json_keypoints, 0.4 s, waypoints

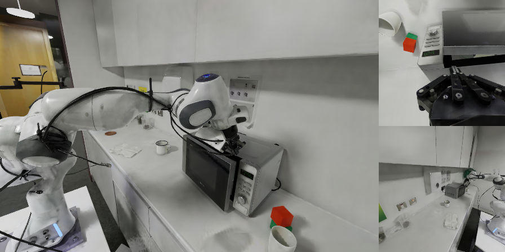R 621 -495 281, 52 -7 -85, 14 99 1, 0. Camera 97 -789 571, 64 71 -31, 75 -66 3
{"arm": {"points": [558.8, -486.9, 383.0, 619.8, -505.1, 280.8, 622.7, -485.3, 280.9]}}

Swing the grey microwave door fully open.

{"arm": {"points": [536.5, -476.5, 350.0, 592.2, -494.7, 244.8, 595.3, -475.0, 244.9]}}
